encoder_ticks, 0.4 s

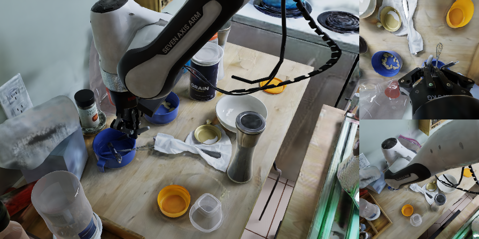R joints 32 22 -12 -120 5 140 13, 538 195 76, -4 -3 -100, -5 100 -2, 11. Camera 163 650 713, 34 -62 -71, -87 -49 1
2414,2293,1909,684,2109,3637,2198,11

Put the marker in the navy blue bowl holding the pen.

2406,2311,1918,691,2124,3662,2181,0
